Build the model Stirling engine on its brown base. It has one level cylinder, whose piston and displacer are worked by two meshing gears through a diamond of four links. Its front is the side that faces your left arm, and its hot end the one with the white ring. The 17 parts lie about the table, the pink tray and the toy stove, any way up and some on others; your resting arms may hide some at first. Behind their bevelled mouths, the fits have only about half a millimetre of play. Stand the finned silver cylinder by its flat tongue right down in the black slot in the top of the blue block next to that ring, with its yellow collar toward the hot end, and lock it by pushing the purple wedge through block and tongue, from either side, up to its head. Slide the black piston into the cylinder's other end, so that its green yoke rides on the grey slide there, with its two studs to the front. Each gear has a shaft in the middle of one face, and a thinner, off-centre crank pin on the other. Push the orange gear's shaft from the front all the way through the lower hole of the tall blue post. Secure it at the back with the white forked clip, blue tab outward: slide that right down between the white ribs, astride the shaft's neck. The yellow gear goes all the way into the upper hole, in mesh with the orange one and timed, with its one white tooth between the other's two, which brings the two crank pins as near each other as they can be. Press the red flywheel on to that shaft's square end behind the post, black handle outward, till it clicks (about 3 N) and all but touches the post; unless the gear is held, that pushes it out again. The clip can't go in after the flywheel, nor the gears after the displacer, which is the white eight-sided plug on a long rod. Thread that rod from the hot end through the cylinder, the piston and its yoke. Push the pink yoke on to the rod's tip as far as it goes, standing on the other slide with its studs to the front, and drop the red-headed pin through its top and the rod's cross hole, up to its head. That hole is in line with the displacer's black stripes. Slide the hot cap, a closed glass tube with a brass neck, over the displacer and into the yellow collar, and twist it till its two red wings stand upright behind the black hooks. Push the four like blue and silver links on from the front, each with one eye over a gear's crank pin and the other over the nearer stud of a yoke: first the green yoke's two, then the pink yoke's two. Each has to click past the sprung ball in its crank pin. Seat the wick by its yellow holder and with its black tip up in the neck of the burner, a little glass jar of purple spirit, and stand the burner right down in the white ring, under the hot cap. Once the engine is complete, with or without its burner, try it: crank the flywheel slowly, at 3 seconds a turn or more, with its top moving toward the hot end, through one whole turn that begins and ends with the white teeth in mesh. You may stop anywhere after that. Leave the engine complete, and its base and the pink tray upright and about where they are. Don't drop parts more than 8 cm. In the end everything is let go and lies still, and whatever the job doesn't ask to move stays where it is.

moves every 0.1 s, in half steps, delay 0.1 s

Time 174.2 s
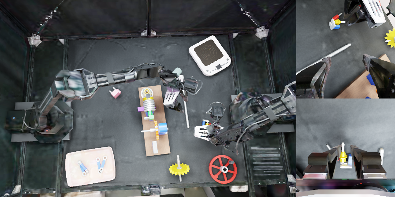C576 R571762274501598519400499508017 L542735299555567450463466414054

R511512513
R511508513
R511506511
R511506511
R513506511
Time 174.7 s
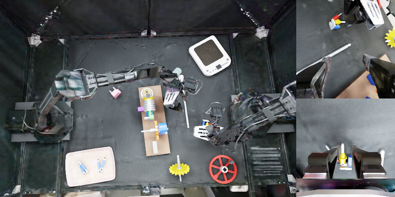C576 R571762274501598519400499508017 L542735299555567450463466414054

R509506509
R506504506
R502502504
hold
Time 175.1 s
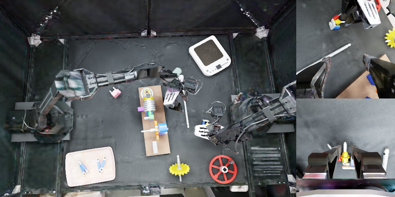C576 R573763276502598520400500510017 L542735299555567450463466414054

hold
R502500500500500500483
R500500500500500500483
R500500500500500500494
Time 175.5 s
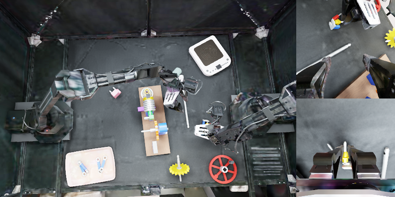C576 R573763276502598520400500510004 L542735299555567450463466414054

hold
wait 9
R500500500500500500517
R500500500500500500517
R500500498498500500512
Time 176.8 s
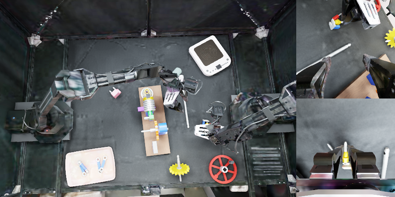C576 R573763276502598520400500510011 L542735299555567450463466414054

hold
hold
hold
hold
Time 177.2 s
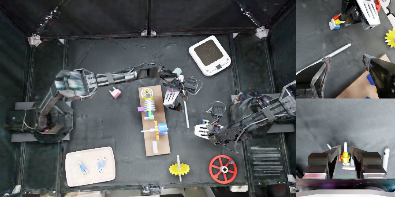C576 R573763276502598520401500511017 L542735299555567450463466414054

R500478498
R499454492
R497440488
R493434482
R493454484
